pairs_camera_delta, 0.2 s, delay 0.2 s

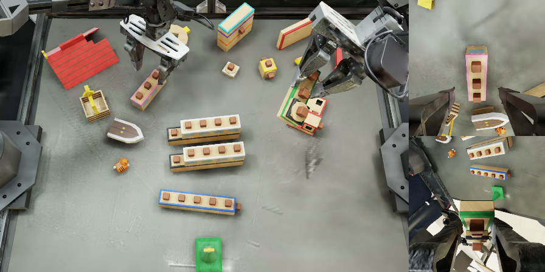R 155 -76 608, -59 60 54, 81 46 37, 31. L -123 -140 889, -14 56 82, 83 52 -22, 54. Camera 839, 0 -38 -92

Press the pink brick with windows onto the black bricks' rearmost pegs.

R: position x=+0 y=+0 z=+0 rotation rx=+0.0 ry=+0.1 rz=-0.1 grip=-31 | L: position x=-1 y=+9 z=+13 rotation rx=-0.4 ry=-0.2 rz=+0.6 grip=+1
